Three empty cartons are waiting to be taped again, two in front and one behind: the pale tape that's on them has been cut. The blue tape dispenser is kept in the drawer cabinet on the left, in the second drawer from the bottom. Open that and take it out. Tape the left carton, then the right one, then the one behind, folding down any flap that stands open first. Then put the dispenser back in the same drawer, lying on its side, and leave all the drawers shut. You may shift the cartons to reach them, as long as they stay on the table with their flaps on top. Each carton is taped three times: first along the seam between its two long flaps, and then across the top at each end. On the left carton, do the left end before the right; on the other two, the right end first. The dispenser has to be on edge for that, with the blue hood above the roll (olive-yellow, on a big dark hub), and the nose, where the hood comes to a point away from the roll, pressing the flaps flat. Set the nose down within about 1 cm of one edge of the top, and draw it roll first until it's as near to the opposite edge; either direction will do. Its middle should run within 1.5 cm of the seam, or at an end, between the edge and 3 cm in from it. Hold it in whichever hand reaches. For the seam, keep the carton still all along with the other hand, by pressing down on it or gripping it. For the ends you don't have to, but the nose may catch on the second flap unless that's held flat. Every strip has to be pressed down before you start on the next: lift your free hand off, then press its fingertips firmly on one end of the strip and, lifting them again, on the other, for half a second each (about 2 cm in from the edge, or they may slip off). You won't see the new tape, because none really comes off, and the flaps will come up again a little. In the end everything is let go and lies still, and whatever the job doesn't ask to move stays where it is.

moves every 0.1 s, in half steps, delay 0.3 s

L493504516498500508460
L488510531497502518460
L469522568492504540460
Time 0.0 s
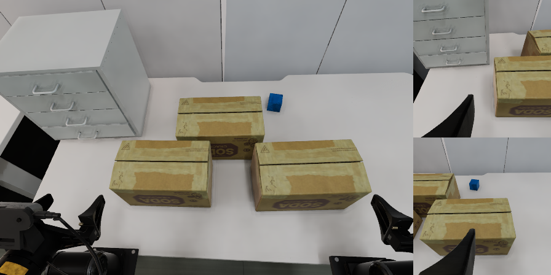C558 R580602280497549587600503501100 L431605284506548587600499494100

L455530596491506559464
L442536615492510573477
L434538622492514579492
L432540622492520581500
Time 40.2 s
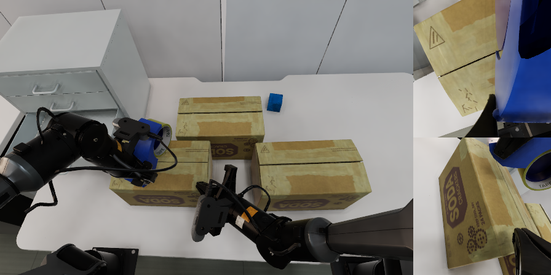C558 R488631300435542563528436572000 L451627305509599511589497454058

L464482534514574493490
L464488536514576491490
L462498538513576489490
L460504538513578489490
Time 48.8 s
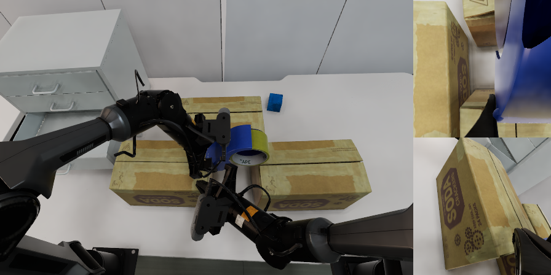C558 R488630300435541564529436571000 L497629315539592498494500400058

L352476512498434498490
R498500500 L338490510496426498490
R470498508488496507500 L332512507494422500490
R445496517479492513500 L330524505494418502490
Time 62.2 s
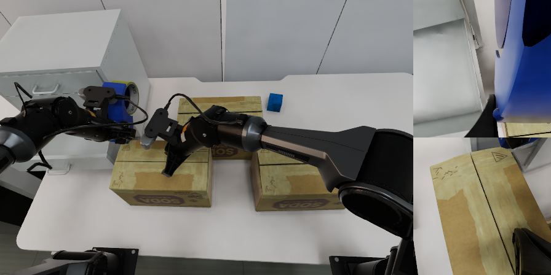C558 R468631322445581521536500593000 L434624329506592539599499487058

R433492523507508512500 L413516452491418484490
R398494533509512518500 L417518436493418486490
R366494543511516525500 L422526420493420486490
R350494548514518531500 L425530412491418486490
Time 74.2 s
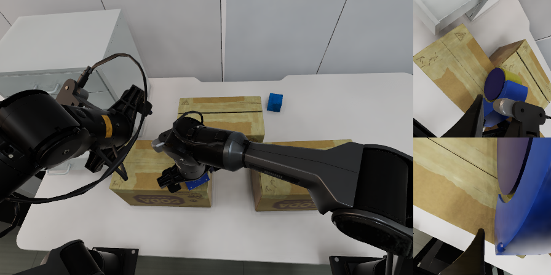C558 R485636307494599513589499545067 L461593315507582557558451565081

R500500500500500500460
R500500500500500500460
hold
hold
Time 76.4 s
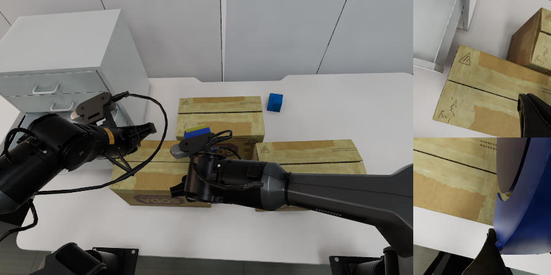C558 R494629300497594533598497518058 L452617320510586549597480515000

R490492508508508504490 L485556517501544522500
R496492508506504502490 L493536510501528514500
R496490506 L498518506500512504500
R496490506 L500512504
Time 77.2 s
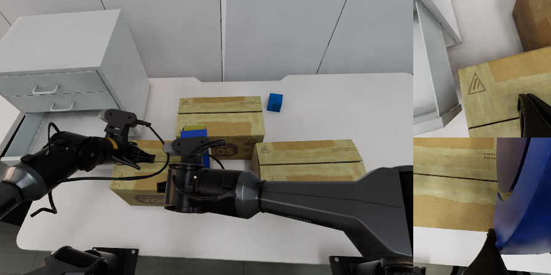C558 R489630301499593538600499505058 L447632323512588546596500473000

L502506500
hold
hold
hold
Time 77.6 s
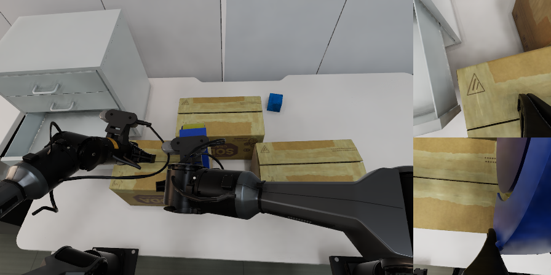C558 R489629301499592539600499505058 L447632323512589545596500473000

hold
R500506502 L500506500
R500512502 L500512502
R502524502500498502490 L500522502
R502536504 L500528500
R500538504 L498526496498498500500
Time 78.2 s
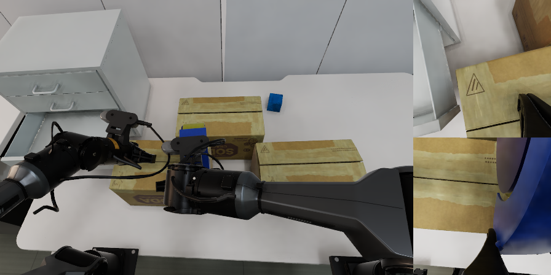C558 R489629301499592539600499504058 L447633323512589545596500473000

R498532504 L496522492496498502500
R498524504 L496514494
R498518506 L498508494
R501514518 L496508494
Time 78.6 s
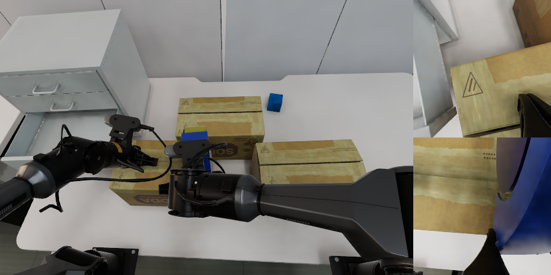C558 R490633301499592540600499505058 L447637323513589544597499474000

R502512530 L496508494
R502510544 L496508494
R501506552 L496508494
R499506556 L496508494
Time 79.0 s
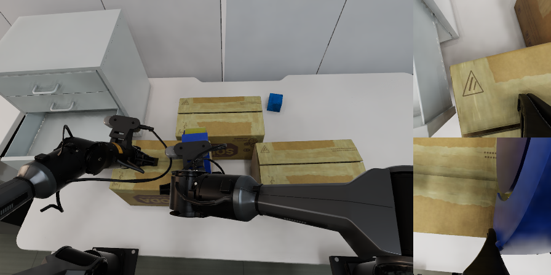C558 R490635303499592540600499504058 L447637323512589544597499475000

R499506556 L498508494
R497506556 L498508494
R497504556 L498508494
R497504554 L498506494
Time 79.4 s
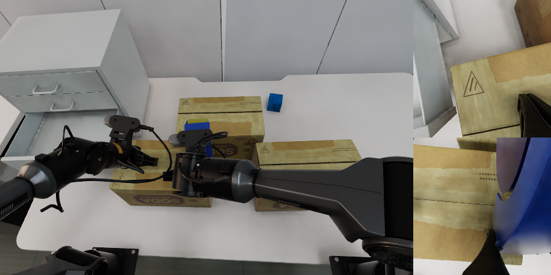C558 R491635311500592540600499504058 L447637323512589545597500475000

R497504554 L498506494
R497506552 L498506494
R497506550 L498506494
R496504544 L498506494
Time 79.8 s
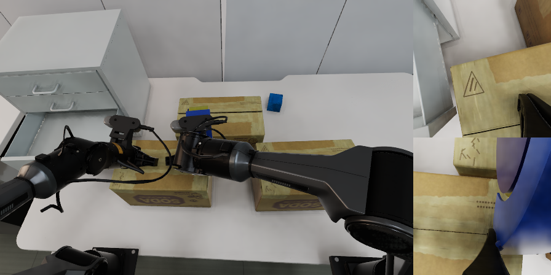C558 R491635321500592540600498504058 L447637323512589545597500475000

R496504540 L500504494
R498504538 L500504494
R498506536 L500504494
R500504536 L498506494
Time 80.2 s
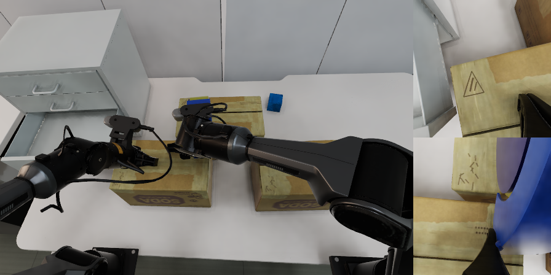C558 R491635328499592540600499505058 L447638323512589545597500475000

R500504536 L498506494
R502504536 L498504494
R502504534 L498504494
R501504528498500500490 L498506494
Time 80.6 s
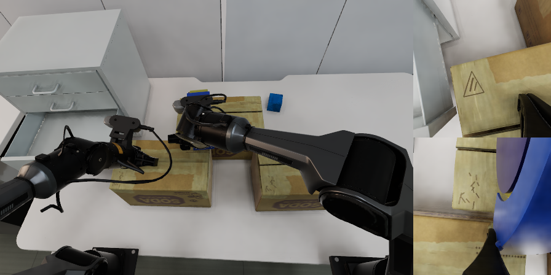C558 R491635335498592540600500505058 L447638323512589545597500475000

R501504522 L500506494
R499500512 L500506494
R500496506 L500504494
R500484502 L498496496
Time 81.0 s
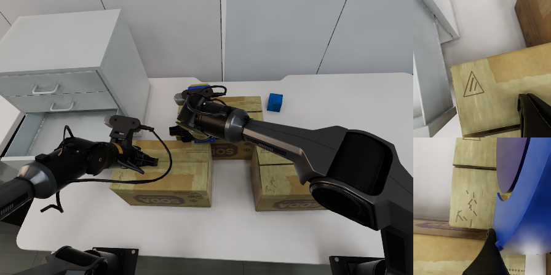C558 R492635339499592540600499505058 L447638323512589545597500475000

R500472502 L498490498
R500474502 L500482500500500500500
R500478500 L502476502
R500484500 L502470504
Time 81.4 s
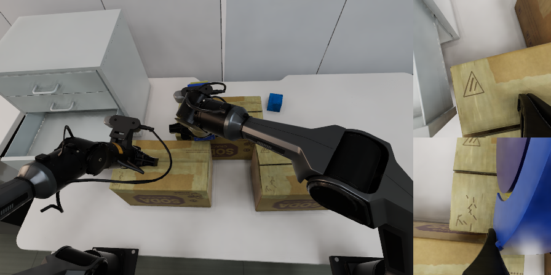C558 R492633340500592540600498505058 L447637323512589545597500475000

R500486500 L502466508
R498484502 L503460512508502498500
R498486502 L505458514510502495500
R498488502 L507456518512500495500
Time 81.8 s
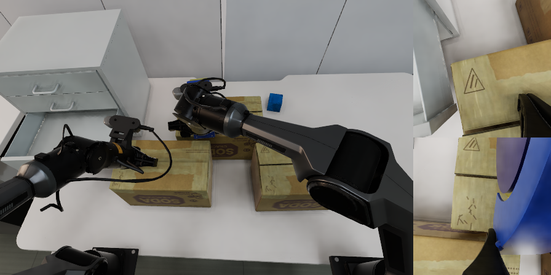C558 R492631340501592539600497505058 L447637322511590542597500475000

R498492500 L509454520512498493500
R498492500 L509456520514498493500
R498492500 L507458520514498493500
R498492502 L507462520512498493500
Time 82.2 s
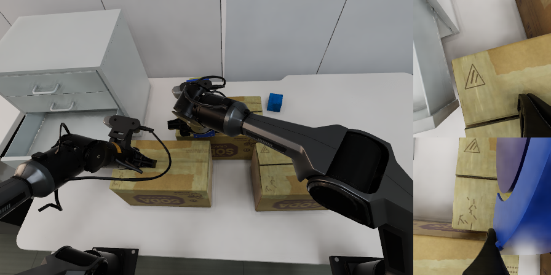C558 R492631340501592539600497505058 L446637321510591540596501473000

R500496502 L507464518512498493500
L509464518512498493500
L509464518512498493500
L507470516510498495500
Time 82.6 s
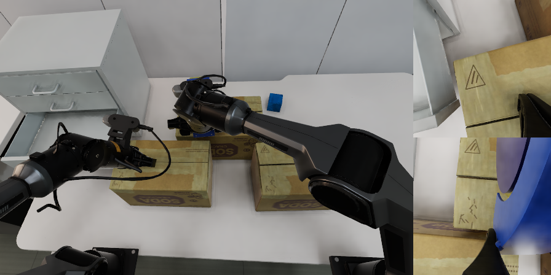C558 R492630340499592539600499505058 L446636321510591541596501473000

L505482510506500498500
L502492504
hold
hold
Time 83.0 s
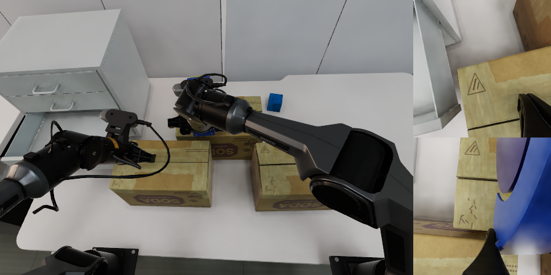C558 R492629340499592539600499505058 L447632324512588545596500474000

hold
hold
hold
R518496499498492500490 L518498505502506498500
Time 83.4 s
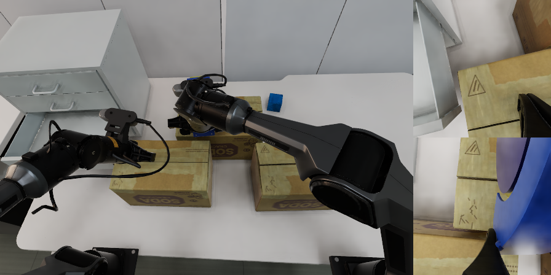C558 R492630340499592539600499505058 L447631324512588545597500474000

R536492498494484498490 L537494510502512498500
R582488494490468497490 L583492518506524496500
R618486488484456495490 L621496524508536496500
R639494483484448497490 L650500526512542493500
R645500481484442499490 L662498530514544491500
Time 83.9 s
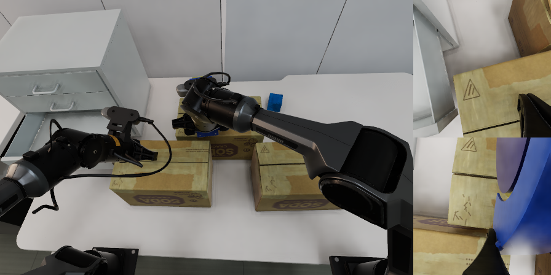C558 R498629340496593536599499513058 L452630325516588546595499468000

R643506479488442501490 L656504528516540491500
R639508477490442503490 L645508525516536491500
R635504473494444504490 L605528515512526495500
R633500471496446504490 L567542511508518498500
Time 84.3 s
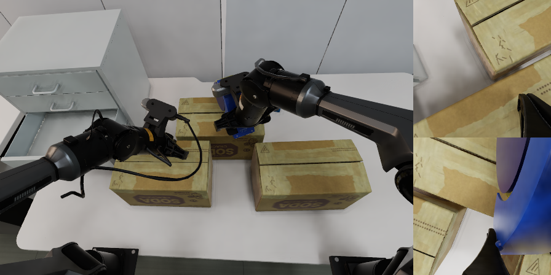C558 R520627337490596524593500538058 L474630328528585545586499449000

R630494463500446506490 L530546502502508500500
R632490455502446506490 L510546497498504502500
R629494443502444504490 L502540492496502504500
R625496438502444504490 L497534490496502504500
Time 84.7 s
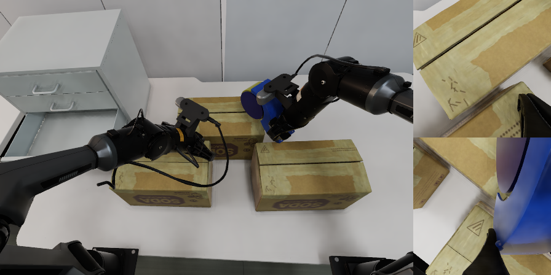C558 R547627332480597516575504566058 L490634331537581545578500437000

R621508436504446506490 L500522492
R619516432504448508490 L500520494
R599522439504456508490 L500520494
R577522442504462508490 L500520494
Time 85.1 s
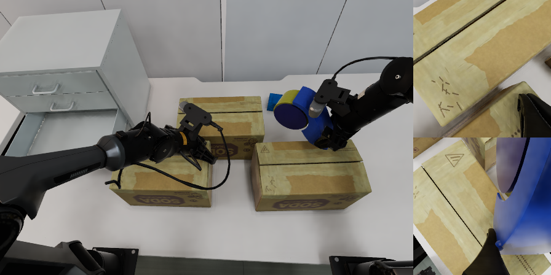C558 R571626324474596514553502585058 L490637330536582544577499437000

R540516460502474508490 L502504496
R513508475498484508490 L504488500502502500500
R495504486496492508490 L507466482504506500500
R488502491494498508490 L510444465504510498500
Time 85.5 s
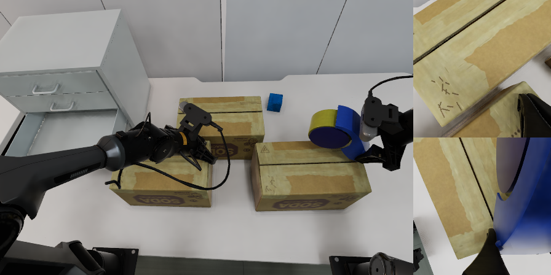C558 R587629316471595513535498593058 L490637330536582544577499437000

R488502491494500508490 L508448419504520498500
R488502491494500508490 L502468380502528498500
R488502491494500508490 L495502370500530500500
R488502493494500506490 L490526380498528502500
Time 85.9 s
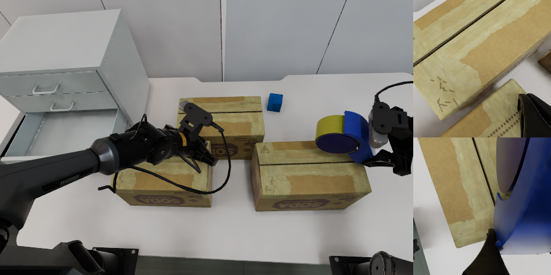C558 R589629315470595513531497595058 L491632327538581544575500434000

R492502494496500504490 L490540422498518502500
R496502496 L494544458500510500500
L495536482500504500500
L495530490498502502500
